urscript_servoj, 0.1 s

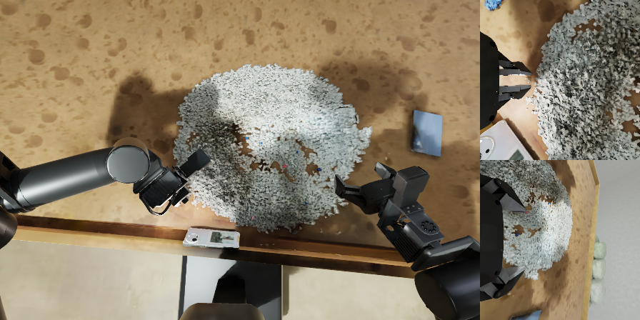R joints 42 -39 -34 -145 -54 53 1, 356 -322 164, 76 25 -60, 30 -95 -2, 107. L joints -64 45 -93 -108 123 65 57, 290 152 19, -1 1 -100, -71 -71 0, 22. Camera 252 -27 762, 19 0 -98, 3 -100 1
servoj([0.7330, -0.6847, -0.5945, -2.5228, -0.9402, 0.9235, 0.0237]) # right
rq_move(0) # right
servoj([-1.1226, 0.7869, -1.6248, -1.8921, 2.1500, 1.1299, 0.9943]) # left
rq_move(203) # left

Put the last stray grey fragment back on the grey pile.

servoj([-1.1099, 0.7926, -1.6244, -1.8940, 2.1274, 1.1268, 0.9780]) # left
rq_move(206) # left
